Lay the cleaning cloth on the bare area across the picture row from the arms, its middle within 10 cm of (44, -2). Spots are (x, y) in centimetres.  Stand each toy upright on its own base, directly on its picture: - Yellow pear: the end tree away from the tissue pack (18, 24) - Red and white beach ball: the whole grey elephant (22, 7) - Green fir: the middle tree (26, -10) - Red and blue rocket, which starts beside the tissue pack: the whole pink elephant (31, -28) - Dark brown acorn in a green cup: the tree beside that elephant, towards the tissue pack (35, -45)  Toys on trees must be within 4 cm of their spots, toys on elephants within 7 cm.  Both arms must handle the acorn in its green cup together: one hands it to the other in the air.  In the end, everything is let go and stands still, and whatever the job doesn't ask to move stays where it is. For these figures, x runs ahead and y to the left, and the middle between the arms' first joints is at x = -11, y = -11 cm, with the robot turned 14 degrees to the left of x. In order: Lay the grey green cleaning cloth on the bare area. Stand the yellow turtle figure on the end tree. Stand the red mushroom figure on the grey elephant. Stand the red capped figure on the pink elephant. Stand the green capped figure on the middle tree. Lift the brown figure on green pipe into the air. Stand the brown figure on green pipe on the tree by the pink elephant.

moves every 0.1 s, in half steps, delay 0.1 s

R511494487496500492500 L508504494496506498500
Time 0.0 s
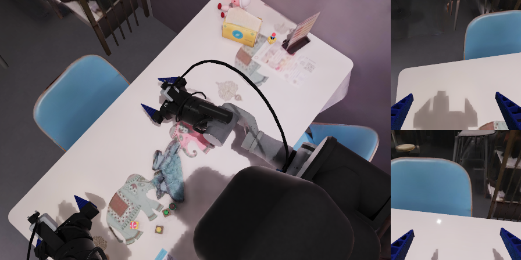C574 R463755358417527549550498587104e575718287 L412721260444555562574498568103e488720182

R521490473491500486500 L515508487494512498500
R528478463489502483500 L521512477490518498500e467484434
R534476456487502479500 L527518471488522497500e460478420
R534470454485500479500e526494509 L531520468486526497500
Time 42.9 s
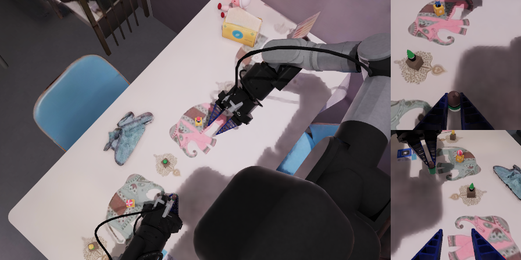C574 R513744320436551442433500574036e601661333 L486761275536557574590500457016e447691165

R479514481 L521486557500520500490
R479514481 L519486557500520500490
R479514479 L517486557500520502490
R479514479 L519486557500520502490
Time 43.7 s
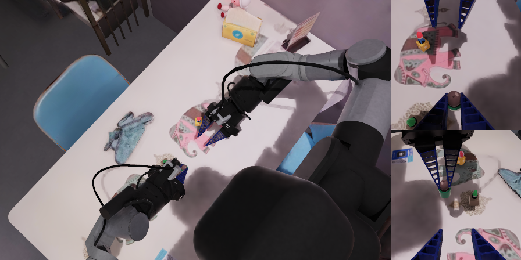C574 R506749313436550442433500574036e598667333 L494755295554557562576500434016e441688194

R490506490 L510488534500510500490e516516533
R492504492 L503494528500506500490
R494504492 L505492522500506500490
R494502494 L503496516
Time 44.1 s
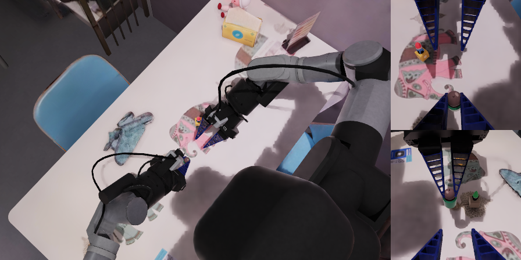C574 R504751311436551442433500574036e597669333 L496754301558557558571500429016e443690200

R496502496 L503494518502504500490
R496502496 L505496514
R496502496 L503496514500504500490
R496500496 L505496512
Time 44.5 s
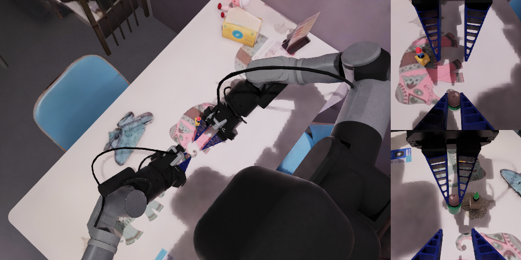C574 R503751311436551442433500574036e597669333 L497753303559557557569500427016e444690203

R496500498 L503494512500502500490e512514509
L502498506e512514503
L500498504
hold
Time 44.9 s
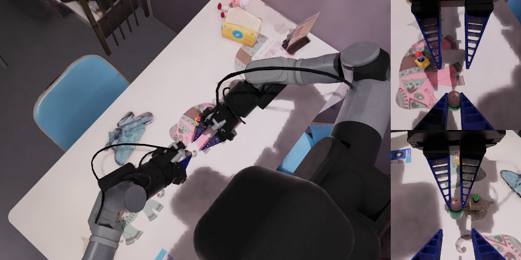C574 R503751310436550442433500574036e596670333 L497752305560557555567500426016e446692204

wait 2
R487510489
R477518479
R481512481
R485510485
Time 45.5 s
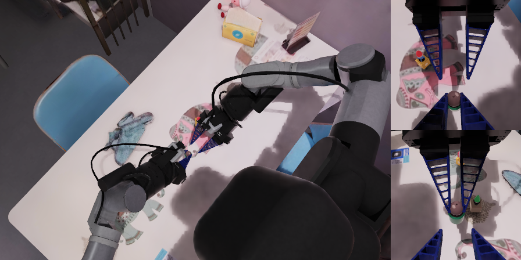C574 R500754308436551442433500574036e595672333 L497753305560557556568500426016e446692204

R483512485
R485510485
R488508491
R490508492
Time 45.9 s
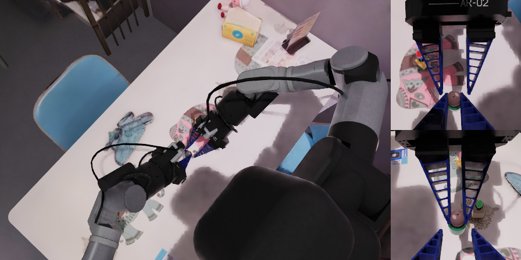C574 R497756305436550442433500574036e592675333 L497752305560557556568500426016e446692204

R490506492
R492506492
R492506490
R494506492
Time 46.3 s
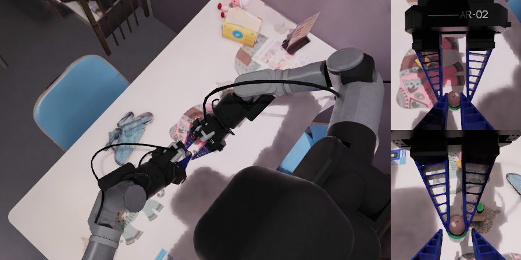C574 R495757303436550442433500574036e591676333 L497752305560557556568500426016e446692204

R496502496498498502464
R498500500500500502464
R500498502500500500479
R500498500500500500479
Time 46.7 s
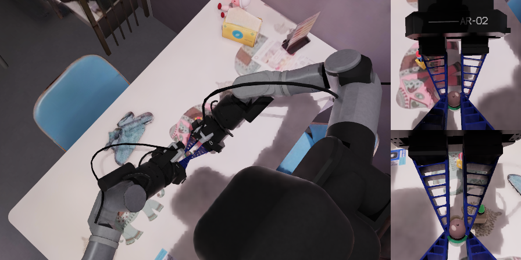C574 R494758303436550442433500574022e590677333 L497753305560557555568500426016e446692204

R500498500500500500479
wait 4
L502502500500500500523
L502502500500500500523
L500502500500500500517
L500502498
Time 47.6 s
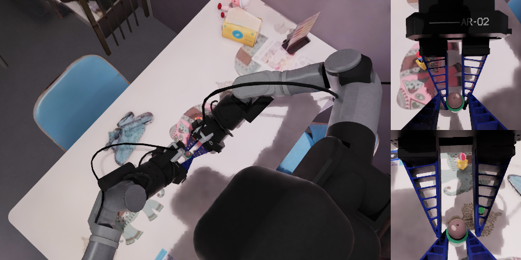C574 R494758303436550442433500574022e590677333 L497752305560557556568500426036e446692204

hold
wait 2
R519500517 L487492489
R538500534 L475480477
R545508552500508498490 L467470472
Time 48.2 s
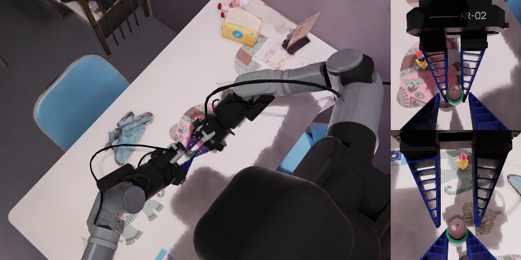C574 R497757304436549441432500574022e592677333 L496751304560557556568501426037e445691203

R541510556500514498490 L466466470
R537512560500522500490 L464464468e490496460
R531514563500526500490 L464464468e494498460
R533518562500528498490 L464466470
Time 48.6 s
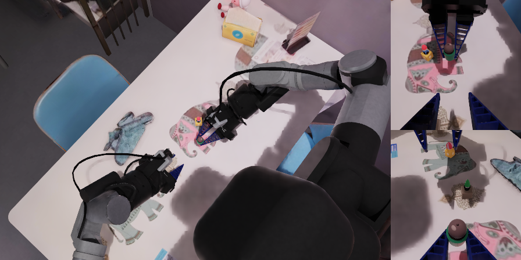C574 R504759316429549449442500581022e598675331 L489744297560557555567500426037e441688195

R531516565502530500490 L464464470
R531516565502532500490 L469470471
R531516565500530498490 L473474477
R531516565500530498490 L485486487e505510486
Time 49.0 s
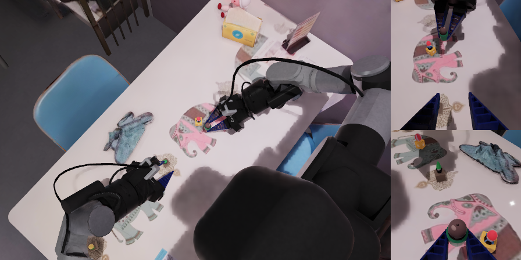C574 R510762329420550466461500592022e604675327 L482738291560557556568500426037e439685188

R531516563500530500490 L496494496e510520496
R531518559500530500490 L504498500
R529518563500530500490
R529516563500530500490
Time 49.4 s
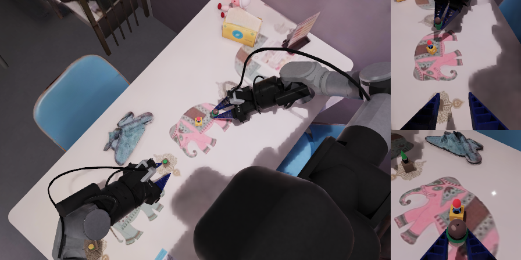C574 R516765343415550484482500598022e609676323 L481737290560557556568500426037e440687186

R531516565500532500490
R531516563500530500490
R531516561500530500490 Le510516502
R529518561500530500490 Le510518502
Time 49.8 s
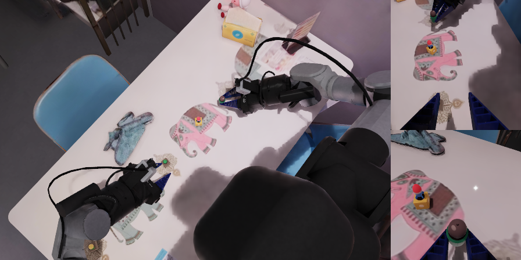C574 R523768356413550504504500600022e611679319 L481737290560557556568501426037e440687186

R529520555500526498490
R518514535500514498490
R513518525500508500490
R509522526500508502490
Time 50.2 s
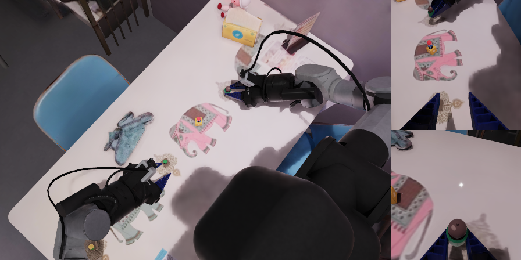C574 R527771366415550517519500598022e611682317 L481737290560557556568500426037e441689186

R511524523500508500490
R509518518
R504518510 Le508514504
R504518506 Le510516504
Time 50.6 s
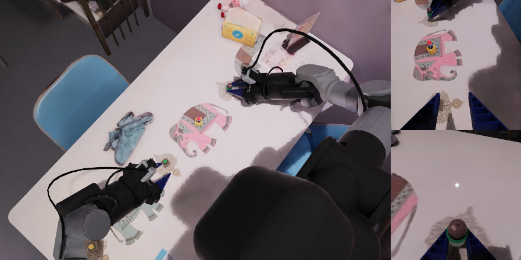C574 R529775371416550520523500597022e609686317 L481737290560557556568501426037e441689186

R502514504
R502514506
R502514504
R502514504
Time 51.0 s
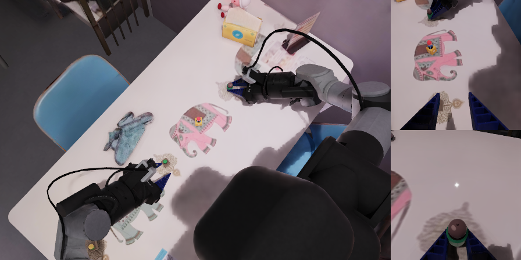C574 R530777372416550520523500597022e606688317 L481737290560557556568500426037e443691186

R502512502
R500506500500500500523
R500504498500500500523
R498502498500500500518 Le506510504
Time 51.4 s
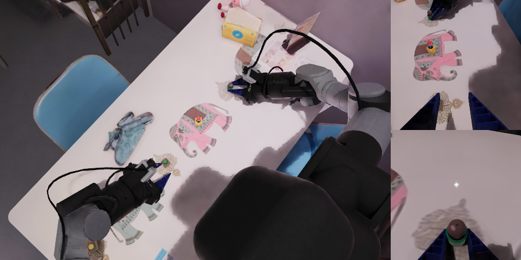C574 R531779373416550520524500597033e605689317 L481737290560557556568500426037e443691186

Le506510504
hold
hold
hold
